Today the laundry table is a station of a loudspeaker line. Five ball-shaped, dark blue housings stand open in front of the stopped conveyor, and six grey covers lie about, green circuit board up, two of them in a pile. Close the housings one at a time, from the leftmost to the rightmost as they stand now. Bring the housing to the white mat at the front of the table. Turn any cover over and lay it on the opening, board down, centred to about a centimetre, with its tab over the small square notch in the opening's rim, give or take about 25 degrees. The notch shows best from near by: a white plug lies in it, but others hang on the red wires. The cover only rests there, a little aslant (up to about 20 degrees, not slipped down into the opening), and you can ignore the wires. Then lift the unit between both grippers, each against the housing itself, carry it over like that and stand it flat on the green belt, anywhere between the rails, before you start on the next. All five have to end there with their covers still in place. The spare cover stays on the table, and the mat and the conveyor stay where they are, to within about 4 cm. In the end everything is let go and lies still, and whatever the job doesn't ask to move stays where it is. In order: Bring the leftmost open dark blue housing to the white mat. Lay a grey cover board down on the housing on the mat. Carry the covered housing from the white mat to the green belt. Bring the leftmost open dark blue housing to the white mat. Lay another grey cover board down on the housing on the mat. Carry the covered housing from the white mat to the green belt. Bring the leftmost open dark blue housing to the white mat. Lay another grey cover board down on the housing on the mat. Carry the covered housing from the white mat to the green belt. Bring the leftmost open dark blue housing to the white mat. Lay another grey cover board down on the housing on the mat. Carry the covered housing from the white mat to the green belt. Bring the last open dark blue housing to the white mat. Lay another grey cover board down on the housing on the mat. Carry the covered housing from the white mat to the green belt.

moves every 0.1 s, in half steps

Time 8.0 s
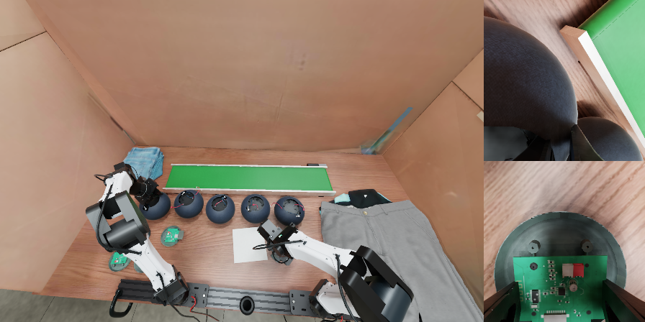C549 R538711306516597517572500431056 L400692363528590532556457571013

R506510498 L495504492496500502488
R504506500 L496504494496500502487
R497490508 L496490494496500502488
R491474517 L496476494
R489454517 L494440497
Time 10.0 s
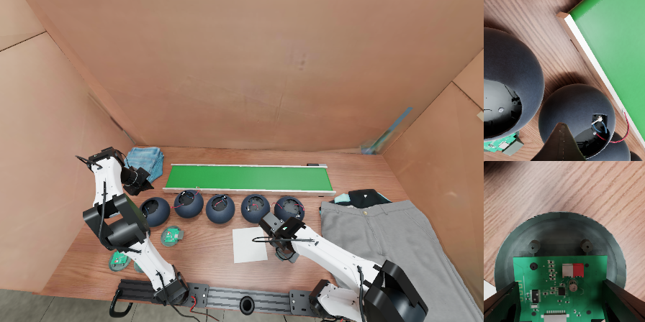C549 R541696304521597512572493431056 L399672360527593524557464574000

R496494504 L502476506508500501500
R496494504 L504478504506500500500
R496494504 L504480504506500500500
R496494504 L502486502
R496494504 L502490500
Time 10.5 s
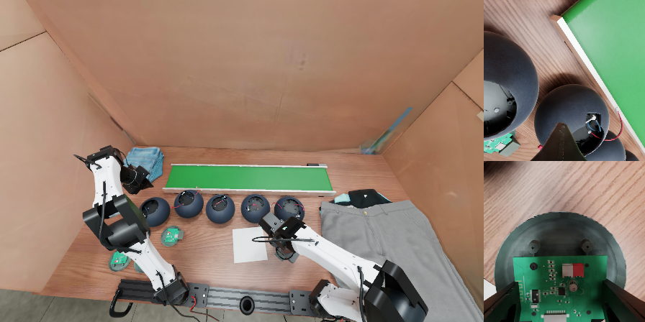C549 R540696304520597512572493431056 L399670361527592527557462573000

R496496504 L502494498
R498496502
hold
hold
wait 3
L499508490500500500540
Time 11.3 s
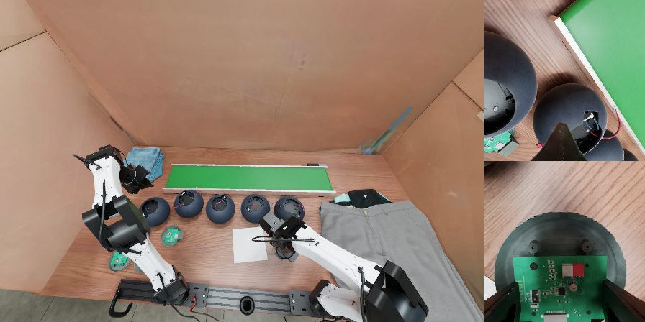C549 R540695305520597512573494431056 L399669361527592527557462573008

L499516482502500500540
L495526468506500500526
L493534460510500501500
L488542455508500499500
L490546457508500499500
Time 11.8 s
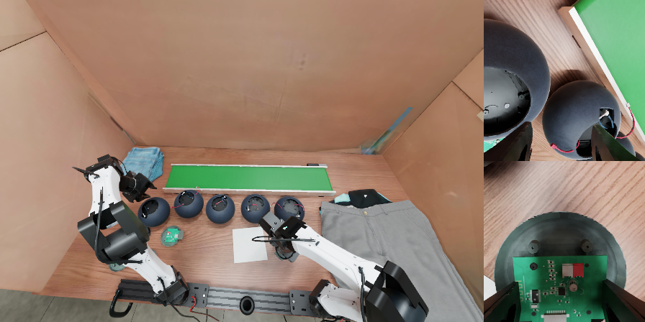C549 R540695305520597512573494431056 L399673355526591531557459572042

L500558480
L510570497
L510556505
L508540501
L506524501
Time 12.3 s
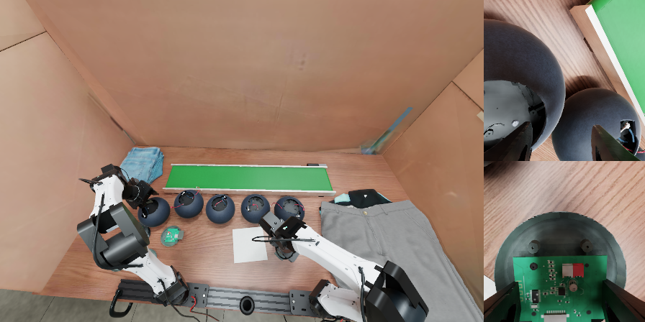C549 R540695305520597512573494431056 L399682353525590535557457570042

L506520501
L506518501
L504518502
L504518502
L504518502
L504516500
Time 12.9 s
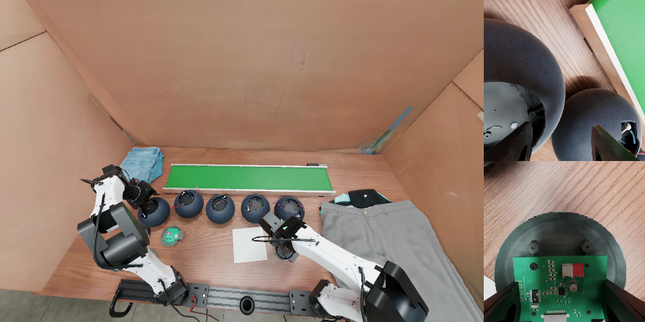C549 R540695305520597512573494431056 L400682353526590535557457570042

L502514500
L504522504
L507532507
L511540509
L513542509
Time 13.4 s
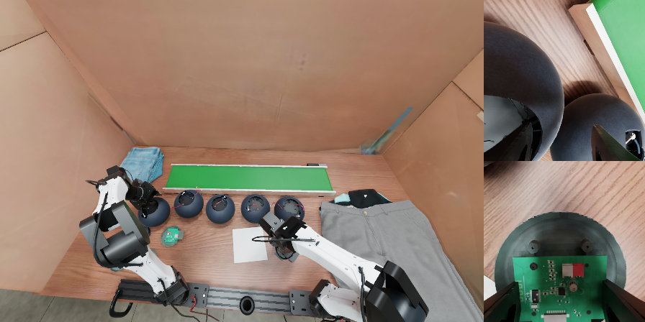C549 R540695305520597512573494431056 L401687355526590535557456569042

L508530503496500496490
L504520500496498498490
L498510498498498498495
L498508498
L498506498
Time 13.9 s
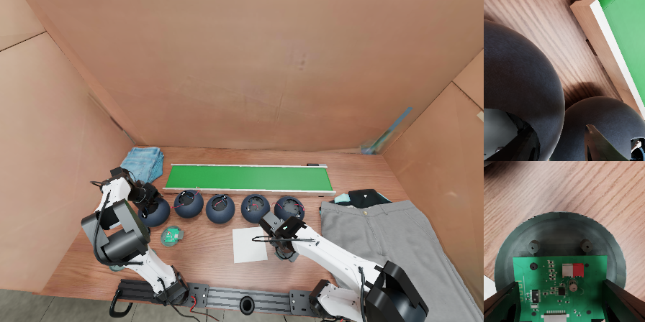C549 R540695305520597512573494431056 L402689355526590535557457570033

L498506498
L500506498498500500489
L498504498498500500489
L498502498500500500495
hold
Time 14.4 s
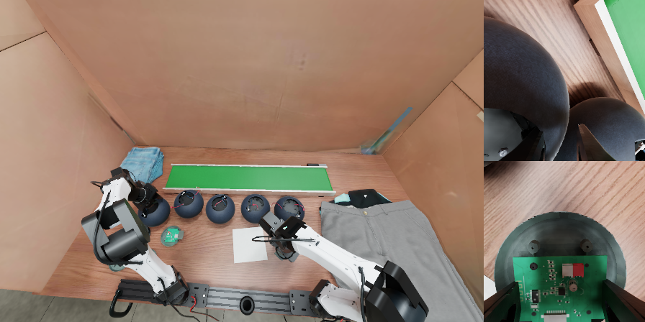C549 R540695305520597512573494431056 L402690355526590534557457571023

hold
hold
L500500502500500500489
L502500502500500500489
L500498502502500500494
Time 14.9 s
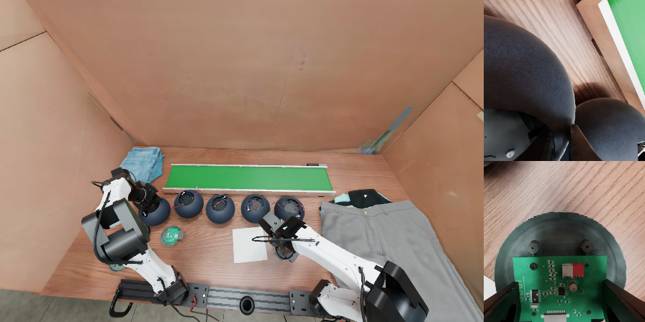C549 R540695305520597512573494431056 L402690355526591533557458571012

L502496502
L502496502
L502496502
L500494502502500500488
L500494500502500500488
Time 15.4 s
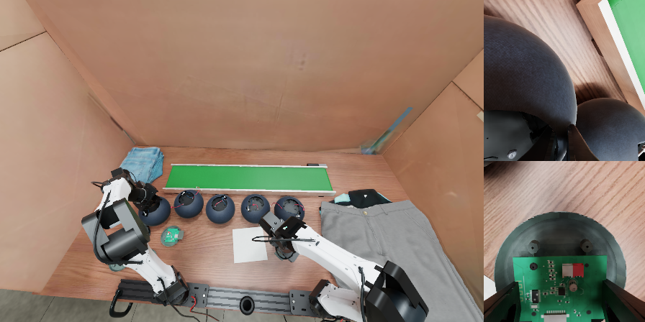C549 R540695305520597512573494431056 L402691355526591533557458571010

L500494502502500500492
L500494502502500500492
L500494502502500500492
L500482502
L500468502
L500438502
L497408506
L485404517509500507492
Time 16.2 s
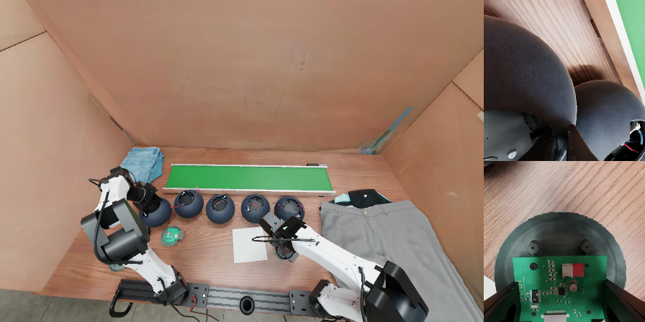C549 R540695305520597512572494431056 L404686353531590529554458572010

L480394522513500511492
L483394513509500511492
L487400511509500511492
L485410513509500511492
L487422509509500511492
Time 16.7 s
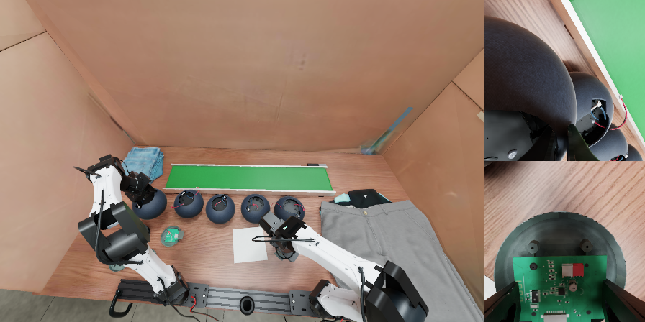C549 R540695305520597512572494431056 L403671355530590532555457571010

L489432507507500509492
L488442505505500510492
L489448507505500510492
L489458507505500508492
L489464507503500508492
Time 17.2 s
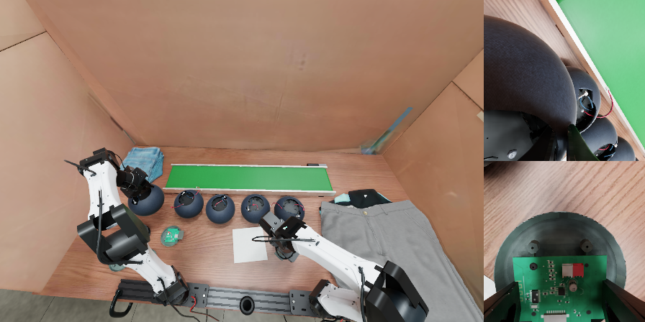C549 R540695305520597512572494431056 L403663355529590533555456571010

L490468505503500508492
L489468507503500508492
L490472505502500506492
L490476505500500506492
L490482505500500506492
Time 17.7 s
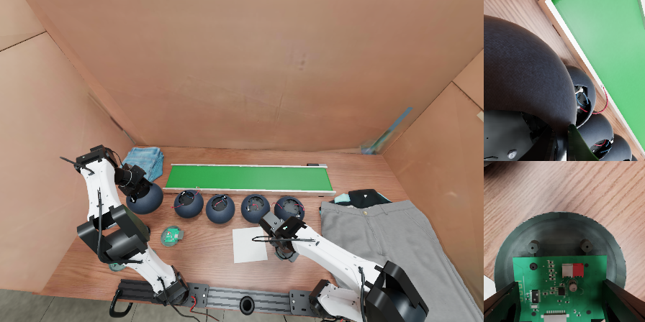C549 R540695305520597512572494431056 L403660355529590533555456571010

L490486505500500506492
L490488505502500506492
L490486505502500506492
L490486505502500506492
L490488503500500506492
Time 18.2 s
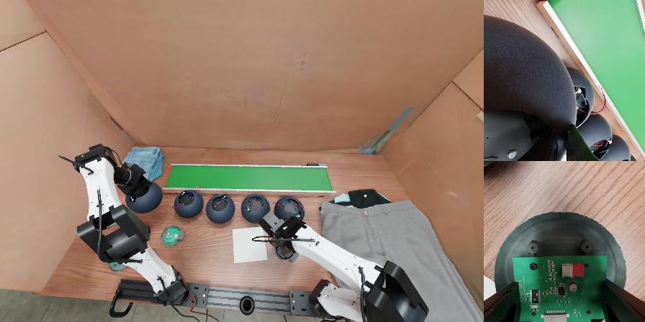C549 R540695305520597512572494431056 L402658356528590534556455570010

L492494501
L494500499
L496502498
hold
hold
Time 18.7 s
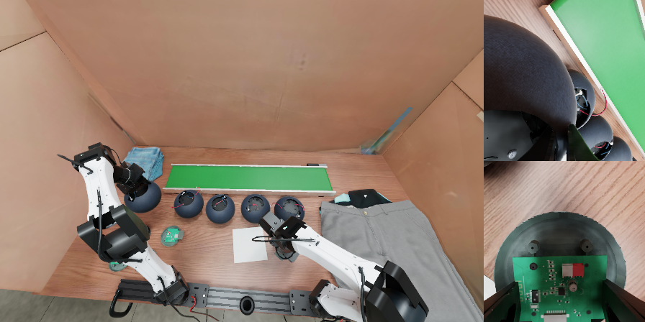C549 R540695305520597512572494431056 L401658356527590534556457570009

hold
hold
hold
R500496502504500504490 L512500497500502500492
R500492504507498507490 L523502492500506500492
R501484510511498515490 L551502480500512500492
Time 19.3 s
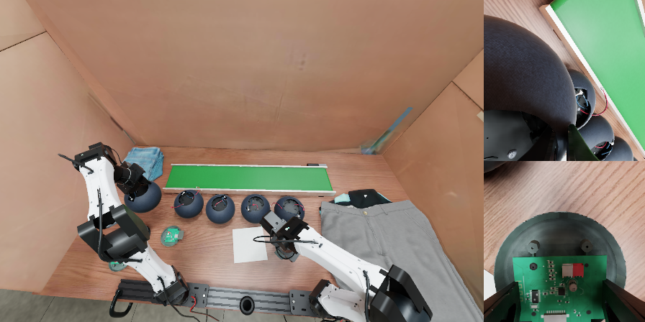C549 R540694305518597514572497431056 L402658356527590533557457570009

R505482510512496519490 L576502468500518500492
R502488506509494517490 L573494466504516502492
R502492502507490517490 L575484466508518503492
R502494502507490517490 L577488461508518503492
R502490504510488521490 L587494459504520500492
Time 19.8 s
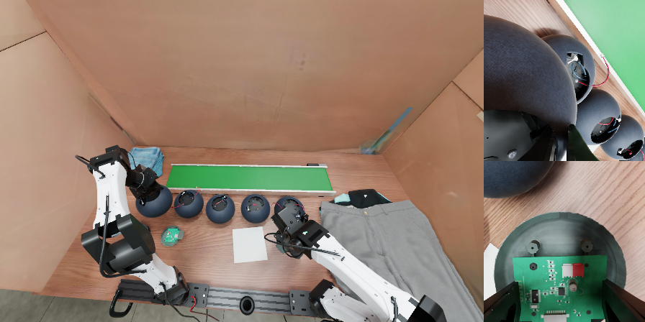C549 R540687309505596526570516430056 L415659350531591529564458564009

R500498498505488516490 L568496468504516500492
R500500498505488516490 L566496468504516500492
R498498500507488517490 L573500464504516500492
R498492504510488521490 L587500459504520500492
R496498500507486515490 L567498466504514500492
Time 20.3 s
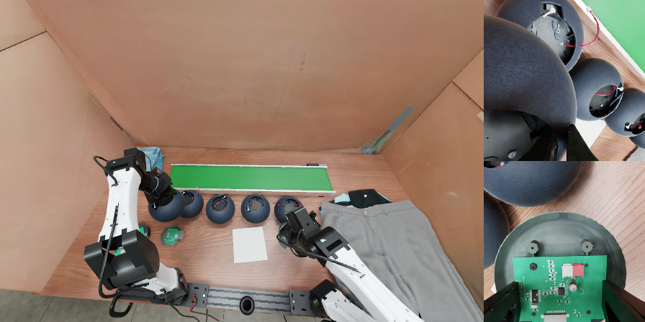C549 R541680312490592538567535434056 L432659344534591524573458553009

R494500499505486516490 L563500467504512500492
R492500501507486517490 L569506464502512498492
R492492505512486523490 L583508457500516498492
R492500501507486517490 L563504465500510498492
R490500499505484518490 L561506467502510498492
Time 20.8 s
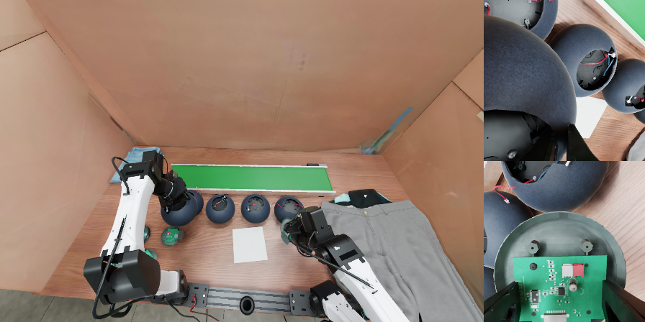C549 R542676315479586547563549439056 L445659339537591521579458544009

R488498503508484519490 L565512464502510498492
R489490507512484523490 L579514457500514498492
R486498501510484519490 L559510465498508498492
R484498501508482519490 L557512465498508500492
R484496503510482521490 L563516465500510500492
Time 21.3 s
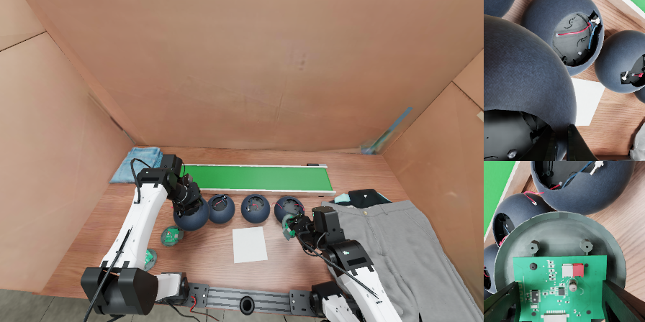C549 R543671317468578554557561445056 L458659334539590517583457535009

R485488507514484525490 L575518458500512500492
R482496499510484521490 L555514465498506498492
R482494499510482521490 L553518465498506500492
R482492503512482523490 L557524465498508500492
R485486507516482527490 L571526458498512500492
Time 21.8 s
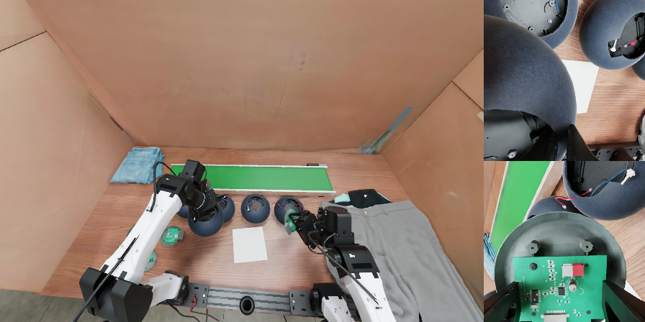C549 R543666320457567561549574453056 L473662328541590513587457524009

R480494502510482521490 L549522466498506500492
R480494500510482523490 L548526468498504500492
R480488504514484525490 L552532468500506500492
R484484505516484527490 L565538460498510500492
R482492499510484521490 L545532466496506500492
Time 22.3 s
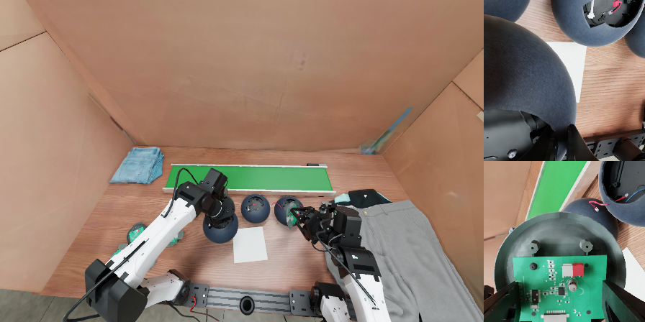C549 R544659324447551568538586466056 L488666321543590508589457513009

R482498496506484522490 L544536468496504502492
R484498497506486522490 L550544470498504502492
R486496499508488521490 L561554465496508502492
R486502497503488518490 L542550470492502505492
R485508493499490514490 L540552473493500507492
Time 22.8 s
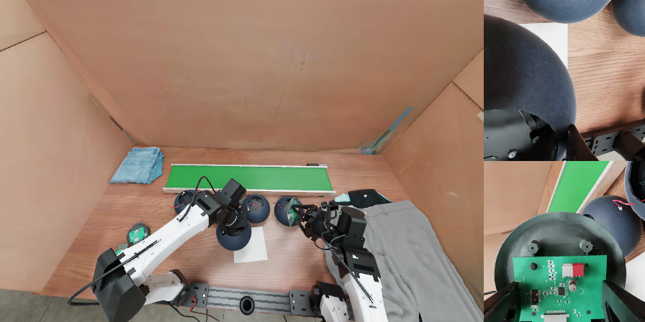C549 R543656325440541569531591473056 L500671316544590505590456505009

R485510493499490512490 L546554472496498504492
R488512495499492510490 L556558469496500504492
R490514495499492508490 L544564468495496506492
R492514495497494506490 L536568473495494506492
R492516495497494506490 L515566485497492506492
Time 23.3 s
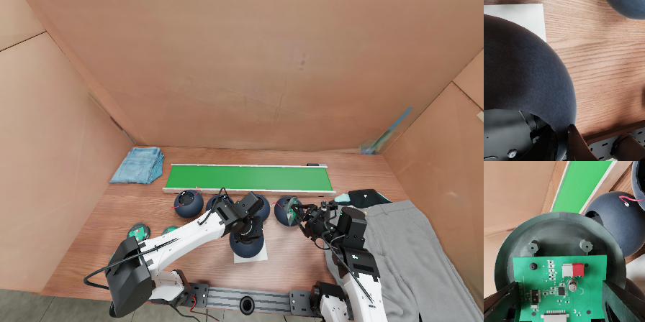C549 R542655325438539568529592474056 L513680311545589503589455502009

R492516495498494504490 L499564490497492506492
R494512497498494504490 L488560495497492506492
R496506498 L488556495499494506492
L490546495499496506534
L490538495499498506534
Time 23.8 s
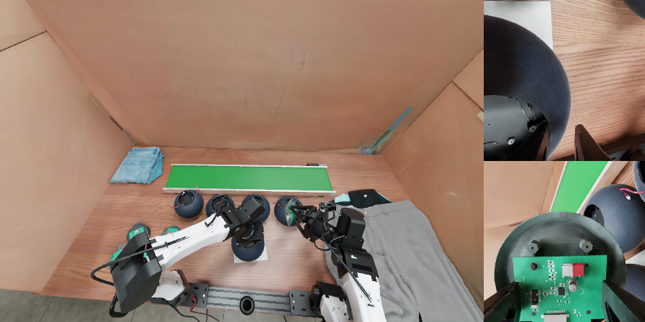C549 R541656324435537567527593474056 L513687311544590505590456504031

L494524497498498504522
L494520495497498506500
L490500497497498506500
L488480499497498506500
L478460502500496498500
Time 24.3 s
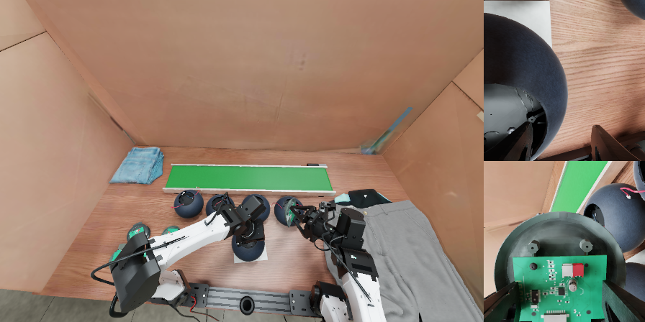C549 R541656324435537567527593475056 L513684311543590504590457504042

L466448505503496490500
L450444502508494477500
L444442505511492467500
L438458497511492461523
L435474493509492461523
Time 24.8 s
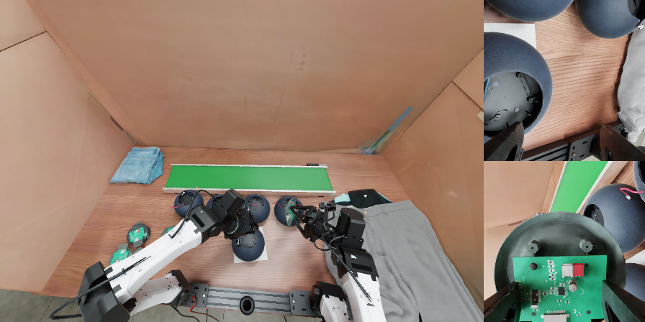C549 R541656324435537567527593475056 L504669314560578516579438505059

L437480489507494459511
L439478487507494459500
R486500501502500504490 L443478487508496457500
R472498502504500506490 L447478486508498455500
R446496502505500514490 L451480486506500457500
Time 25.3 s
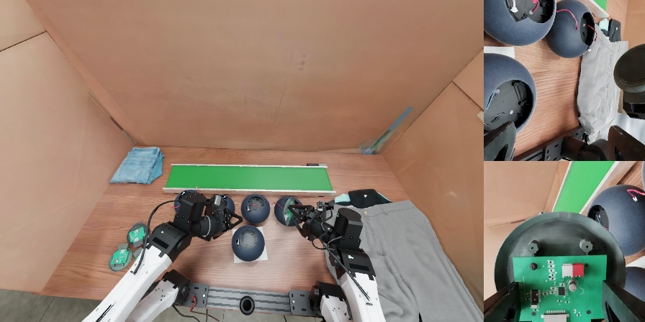C549 R540656325434535567528594479056 L492659315577556530558419504065

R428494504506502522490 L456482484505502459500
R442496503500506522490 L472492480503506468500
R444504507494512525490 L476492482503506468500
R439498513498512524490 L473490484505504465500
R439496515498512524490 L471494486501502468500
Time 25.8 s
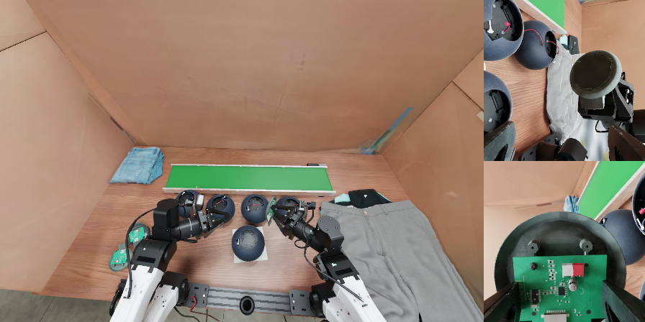C549 R522652324425516565516599494056 L482649316586531540535407496065

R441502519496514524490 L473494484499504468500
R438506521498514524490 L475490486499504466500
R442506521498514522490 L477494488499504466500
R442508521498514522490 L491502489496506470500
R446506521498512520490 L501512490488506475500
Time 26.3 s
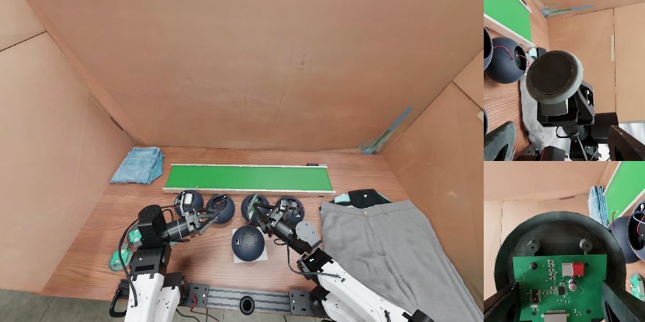C549 R506652326423501564502600501056 L477642316590510543519403484065

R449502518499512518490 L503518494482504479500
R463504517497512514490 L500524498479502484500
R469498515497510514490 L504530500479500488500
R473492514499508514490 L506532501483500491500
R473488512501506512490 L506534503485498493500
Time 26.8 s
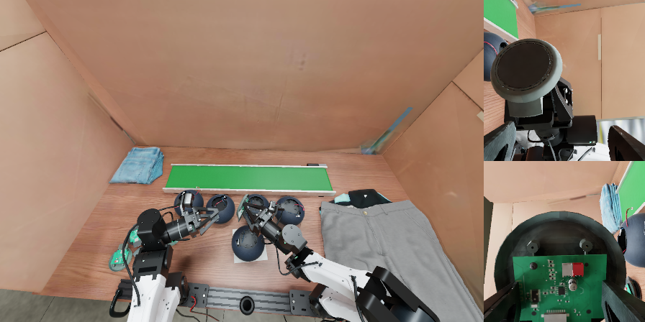C549 R498654328425494566495600502056 L478641316591504541511402486065

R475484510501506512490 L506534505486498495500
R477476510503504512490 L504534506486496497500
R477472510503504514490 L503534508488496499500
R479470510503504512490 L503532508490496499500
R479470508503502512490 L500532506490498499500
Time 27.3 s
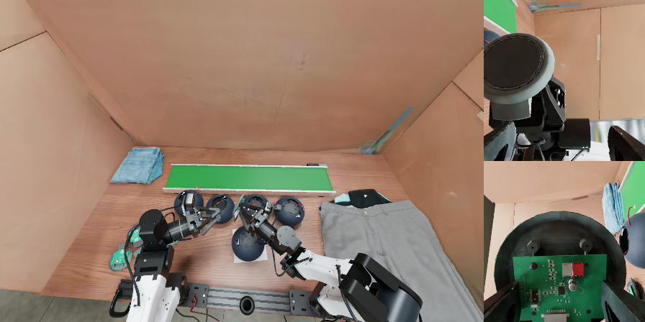C549 R494655328426492566493600504056 L479641316591504541510401488065

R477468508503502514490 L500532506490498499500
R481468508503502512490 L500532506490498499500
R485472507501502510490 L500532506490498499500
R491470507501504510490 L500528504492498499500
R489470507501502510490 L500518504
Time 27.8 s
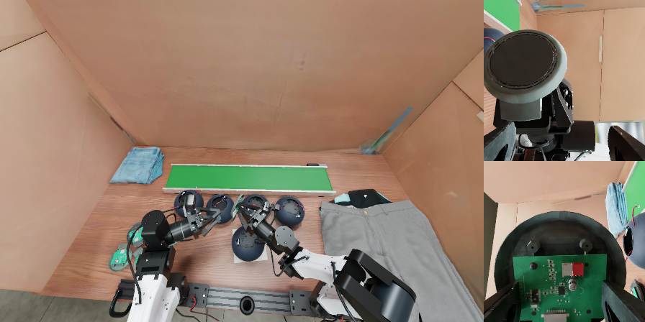C549 R493655329426491566491600504056 L479644316591505542510401491065

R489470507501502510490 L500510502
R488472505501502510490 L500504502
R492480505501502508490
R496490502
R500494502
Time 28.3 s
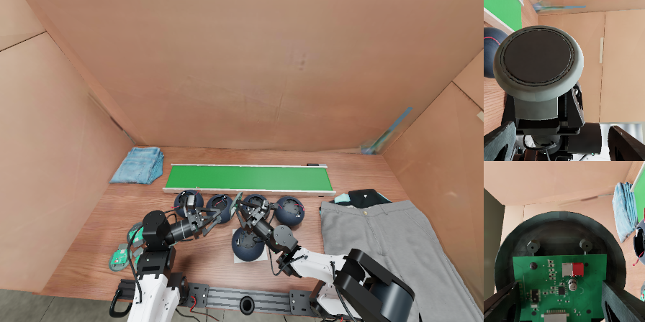C549 R492652329427488567488599505056 L479645317591505542510401492065

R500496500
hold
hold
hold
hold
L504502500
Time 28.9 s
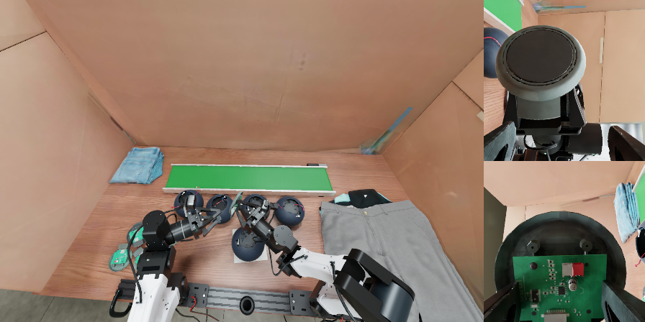C549 R492651329427487567487599505056 L479645317591505542510401492065

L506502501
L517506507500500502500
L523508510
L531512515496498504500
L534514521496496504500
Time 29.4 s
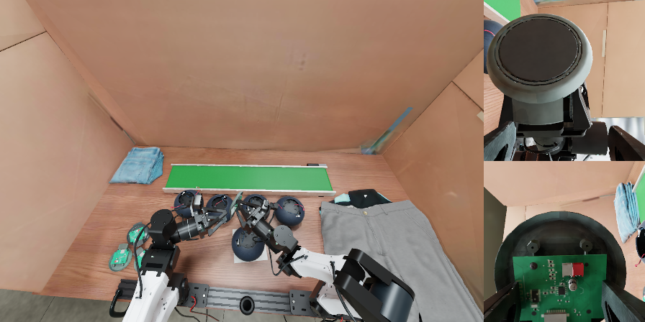C549 R492651329427487567487599505056 L484646317592506538510401491065

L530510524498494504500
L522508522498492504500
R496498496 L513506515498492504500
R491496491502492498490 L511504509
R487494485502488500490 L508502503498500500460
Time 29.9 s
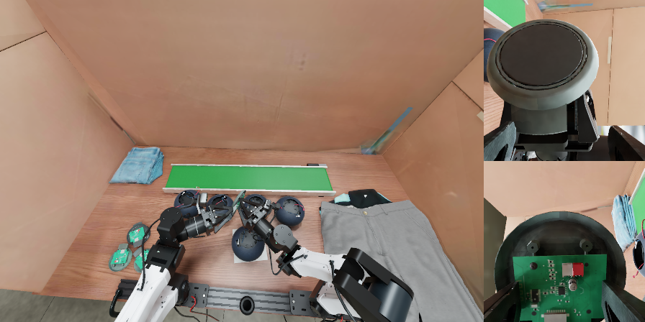C549 R494651332432487572487599505056 L488648320590509542514401493055

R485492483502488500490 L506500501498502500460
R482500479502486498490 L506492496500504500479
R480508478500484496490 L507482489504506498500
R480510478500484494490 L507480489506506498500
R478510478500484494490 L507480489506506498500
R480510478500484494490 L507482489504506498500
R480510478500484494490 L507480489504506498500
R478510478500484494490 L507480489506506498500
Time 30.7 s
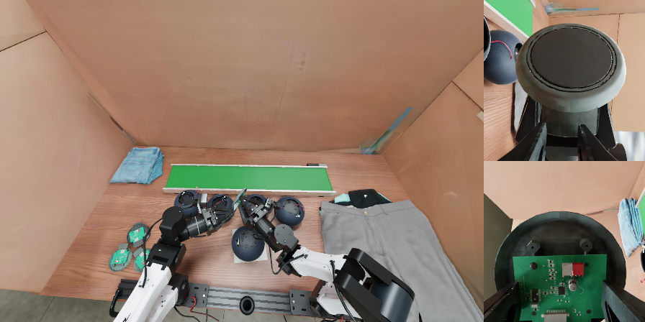C549 R495650333433485573485599507056 L488650322589511544515401496024

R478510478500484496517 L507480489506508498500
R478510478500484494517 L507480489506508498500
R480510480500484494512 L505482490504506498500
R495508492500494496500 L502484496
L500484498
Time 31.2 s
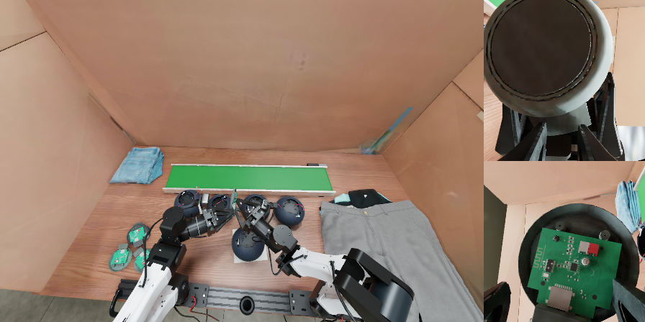C549 R491651329427486567487599505072 L489650320591511541514401495024

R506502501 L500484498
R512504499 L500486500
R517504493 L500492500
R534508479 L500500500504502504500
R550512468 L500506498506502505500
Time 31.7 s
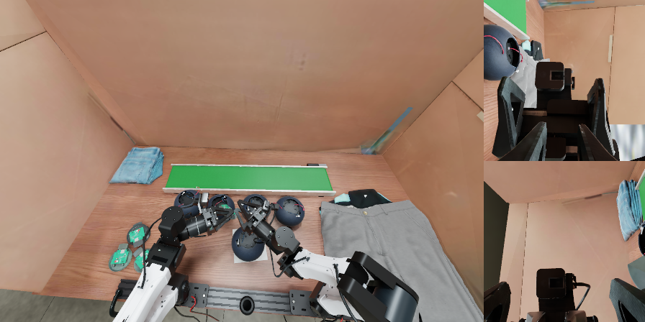C549 R493650327427485566486599506072 L489648320591509540513401493024

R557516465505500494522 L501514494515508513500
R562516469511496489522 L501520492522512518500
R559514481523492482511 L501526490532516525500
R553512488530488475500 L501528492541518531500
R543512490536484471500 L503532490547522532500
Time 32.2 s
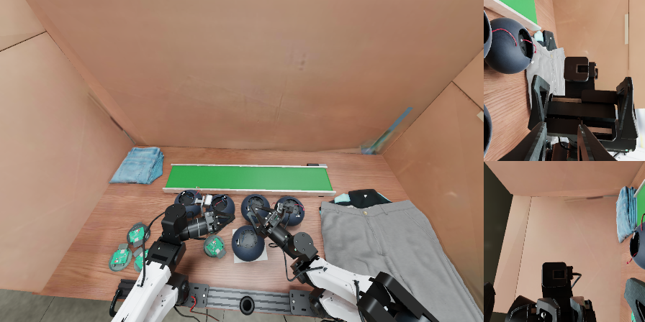C549 R504650324425483564491598515093 L490652317593516534523404483024

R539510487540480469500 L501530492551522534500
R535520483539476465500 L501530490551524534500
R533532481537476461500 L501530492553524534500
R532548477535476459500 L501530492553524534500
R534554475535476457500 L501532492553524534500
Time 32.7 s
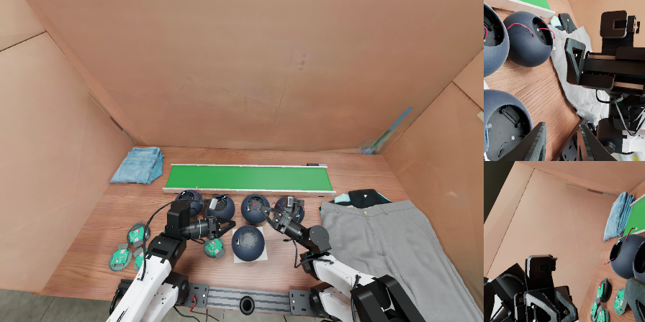C549 R513650325416484552508591540093 L490658315592528526537417458024

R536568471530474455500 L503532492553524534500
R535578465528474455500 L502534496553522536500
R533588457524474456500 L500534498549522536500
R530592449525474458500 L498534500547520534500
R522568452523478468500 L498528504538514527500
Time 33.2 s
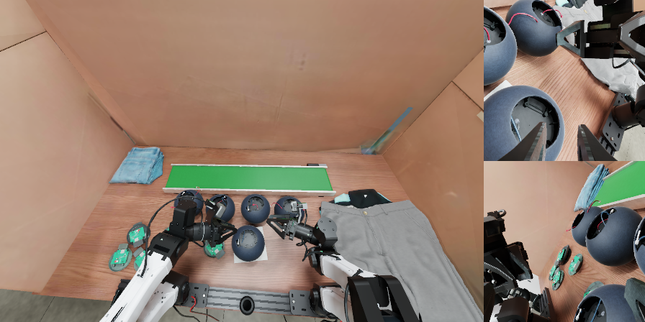C549 R521666321408505538526581552093 L491664311589541521543442431024

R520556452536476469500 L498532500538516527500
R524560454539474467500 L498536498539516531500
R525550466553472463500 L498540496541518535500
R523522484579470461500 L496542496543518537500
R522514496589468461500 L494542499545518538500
